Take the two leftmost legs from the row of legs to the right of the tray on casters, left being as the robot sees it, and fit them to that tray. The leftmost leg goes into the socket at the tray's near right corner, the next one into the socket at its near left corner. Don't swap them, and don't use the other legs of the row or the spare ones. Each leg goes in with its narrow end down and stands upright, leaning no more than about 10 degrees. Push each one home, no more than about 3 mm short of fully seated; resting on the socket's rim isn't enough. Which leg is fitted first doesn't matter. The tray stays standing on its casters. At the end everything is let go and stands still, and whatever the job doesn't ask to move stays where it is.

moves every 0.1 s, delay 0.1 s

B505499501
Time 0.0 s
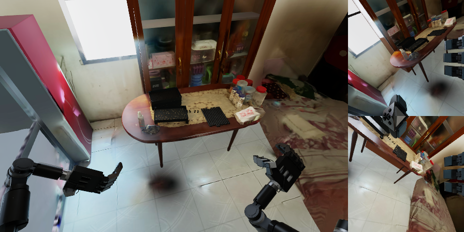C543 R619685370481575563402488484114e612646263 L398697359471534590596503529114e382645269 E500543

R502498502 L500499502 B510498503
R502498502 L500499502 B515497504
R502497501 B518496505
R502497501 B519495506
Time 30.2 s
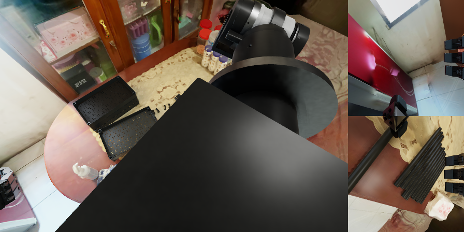C563 R518717358519597513424523439114e543643300 L311686246406532507512514598114e382639180 E448562

R500489510499500502500
R497492509498500503500
R496492510498500504500
R496492510498500503500
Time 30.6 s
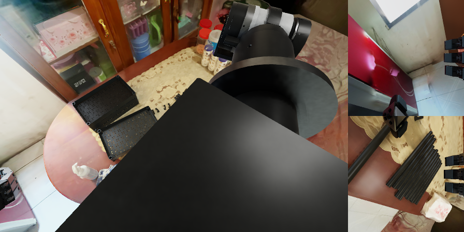C563 R517711363515598511423519440114e554643300 L311685246405532507512514598114e382639180 E448562

R495492511498500503500
R495492511497500503500
R496493511497500503500
R497495508
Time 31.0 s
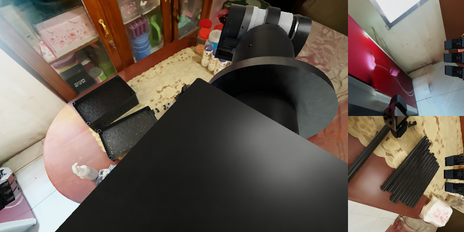C563 R514707367511599508422513439114e559643302 L311685246405532507512514598114e382639180 E448562

R498496507499500502500
R497495508498500503500
R497496508498500503500
R497497507498500502500
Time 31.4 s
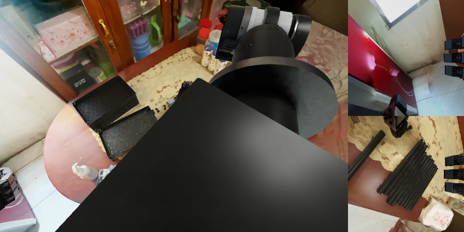C563 R513705371507600506422509439114e561643303 L311685246406532507512514598114e382639180 E448562

R497497506498500502500
R497497506
R498497505499500501500
R498498505499500502500
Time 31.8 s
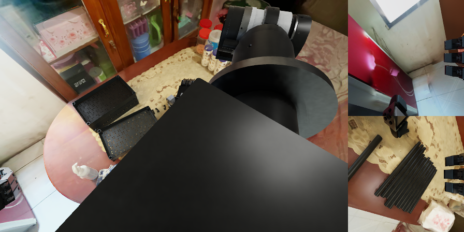C563 R512704373505600504421506438114e563643304 L311685246406532507512514598114e382639180 E448562

R499498504
R499498504
R499499504499500501500
R498499503
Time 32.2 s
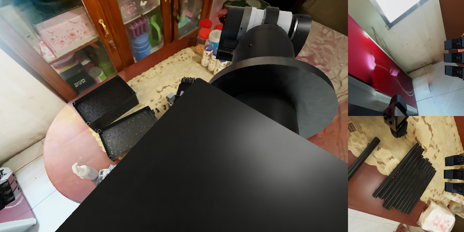C563 R511703375503600503421504438114e563643305 L311685246406532507512514598114e382639180 E448562

R499499502
R499499502499500501500
R499499503
R499499503
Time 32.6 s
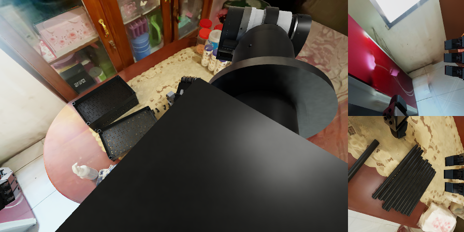C563 R511702376502600501421502438114e564643306 L311685246406532507512514598114e382639180 E448562

R499499502
R500500502499500501500
R500500502
R500500502
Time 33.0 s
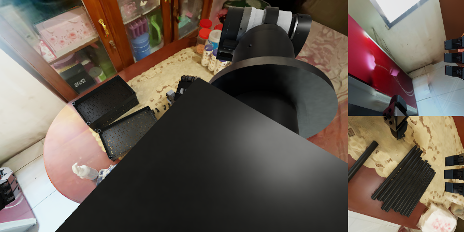C563 R511702376501600501421501438114e564643306 L311685246406532507512514598114e382639180 E448562

R499499502
R499499502500500501500
R499499502
R499500502499500501500
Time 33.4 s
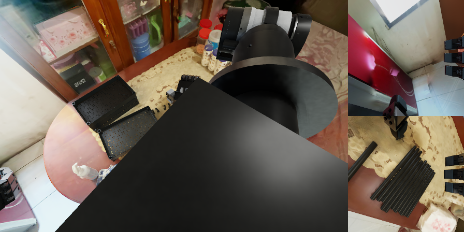C563 R511701377501600500421501438114e565643306 L311685246406532507512514598114e383639180 E448562

R499500501
hold
hold
hold
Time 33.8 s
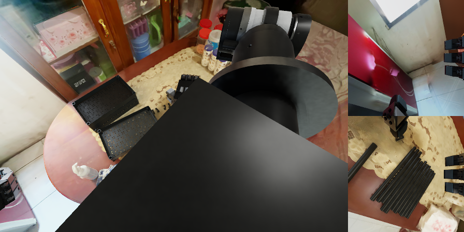C563 R510701378500600500421500438114e565643307 L311685246406532507512514598114e383639180 E448562

hold
R502505504501500498460
R504509508503500497460
R505511509503500496460
R504511508503500496460
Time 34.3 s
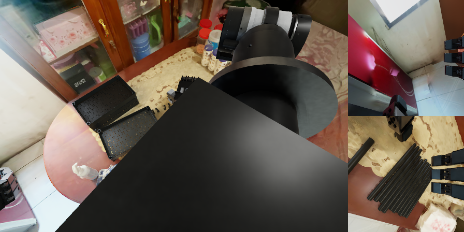C563 R512704380504600502421505438018e563644308 L311685246406532507512514598114e382639180 E448562

R504510508504501496496
R505510509504501496483
R504510509503500496506
R503509508502500496500
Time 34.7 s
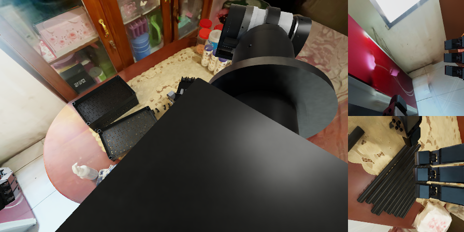C563 R514709383510599506421512439016e559645310 L311685246406532507512514598114e382639180 E448562

R503510507503500497500
R504511507503500497500
R504511508503500496500
R504511508503500496500
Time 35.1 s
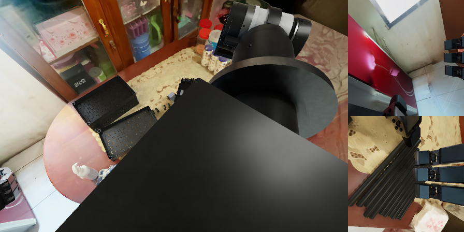C563 R516713386515598510422518440016e554646313 L311685246406532507512514598114e382639180 E448562

R504511508503501496500
R504511508503501496500
R502508506502500497500
R501510504
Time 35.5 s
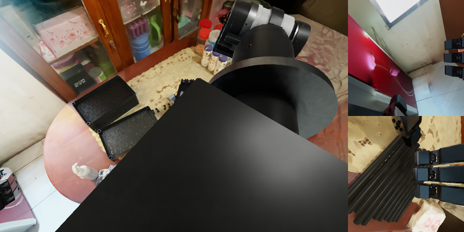C563 R518718389521597514423525441016e547647315 L311685246406532507512514598114e382639180 E448562

R501513503501500499500
R501514503
R500511502501500499500
R500511501
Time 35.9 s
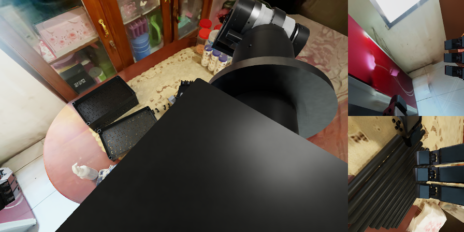C563 R518723391522596516424527441016e539646317 L311685246406532507512514598114e382639180 E448562

R500513500
R499509499
R497505499
R497506498
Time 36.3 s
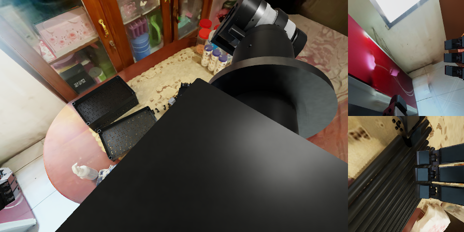C563 R518726390521596516424527441016e529645318 L311685246406532507512514598114e382639180 E448562

R493504495
R489503492
R492501494
R492502494
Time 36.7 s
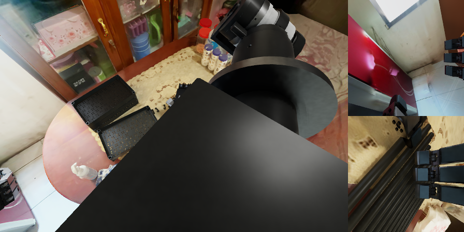C562 R516721397522596516424527441016e524638327 L313680253406533506511514598114e385634189 E448562

R490501492
R488501491
R489502492
R489502492
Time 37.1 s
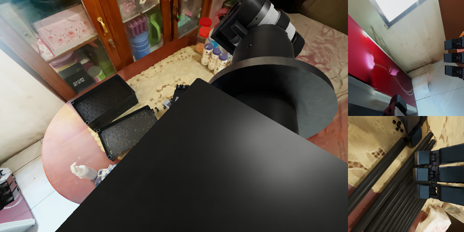C562 R512719394521596516424527441016e521637325 L313679253406533506511514598114e385634189 E448562

R489502492
R493501494
R497495497500500500516
R499489499499500500516
